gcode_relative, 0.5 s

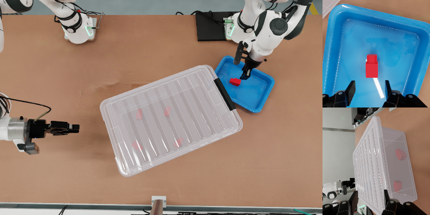R 685 -337 267, -10 90 -42, 5 -41 -91, 49. L 334 466 115, 2 0 -100, -94 33 -2, 55. Camera 865 35 1058, -33 -2 -94, -1 100 -2

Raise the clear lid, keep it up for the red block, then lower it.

T1 G91 G1 X13.8 Y58.2 Z-58.1 A17.0 B2.1 C-0.9 S42.1
T2 G91 G1 X-0.3 Y-3.0 Z-40.1 A0.2 B0.2 C0.6 S56.3
